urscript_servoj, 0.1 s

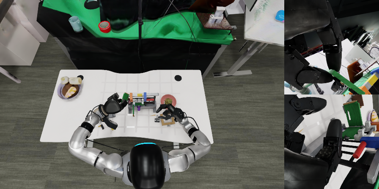R joints -24 -62 57 12 57 -21 8, 277 -107 162, -22 97 -14, 97 22 3, 23, tips -8 72 127, 1 105 125, -44 50 62. L joints -68 76 -82 1 42 -8 59, 347 103 278, 71 -35 -61, 16 92 -35, 7, tips -13 -80 123, -10 -95 122, -52 -47 58. Camera 1 3 1077, 42 -2 -91, -8 -100 -2
servoj([-0.4162, -1.0830, 0.9888, 0.2107, 0.9940, -0.3619, 0.1403]) # right
rq_move(198) # right
set_thumb([-0.008, 0.072, 0.127]) # right
set_index([0.001, 0.105, 0.125]) # right
set_middle([-0.044, 0.050, 0.062]) # right
servoj([-1.1853, 1.3206, -1.4274, 0.0128, 0.7349, -0.1350, 1.0242]) # left
rq_move(238) # left
set_thumb([-0.013, -0.080, 0.123]) # left
set_index([-0.010, -0.095, 0.122]) # left
set_middle([-0.052, -0.047, 0.058]) # left

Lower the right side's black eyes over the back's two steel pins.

servoj([-0.4168, -1.0901, 0.9843, 0.2072, 0.9960, -0.3625, 0.1372]) # right
rq_move(187) # right
set_index([0.001, 0.104, 0.125]) # right
servoj([-1.2107, 1.2791, -1.4449, -0.0420, 0.7877, -0.1763, 1.0124]) # left
rq_move(255) # left
set_index([-0.011, -0.096, 0.122]) # left
